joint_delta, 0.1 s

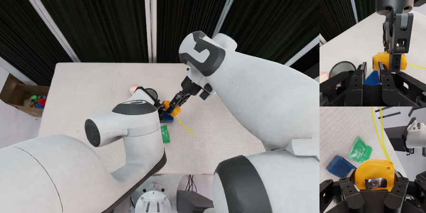R joints 29 23 -22 -114 40 97 73, 448 -54 165, -53 47 -71, -53 47 71, 64. L joints -37 -5 3 -145 -130 173 91, 447 7 206, 53 -46 -71, -66 -75 -1, 22. Camera 198 1 840, 36 0 -93, 6 -100 2

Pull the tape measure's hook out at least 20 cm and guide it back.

R500500500500500500500460 L503513498510478493519499
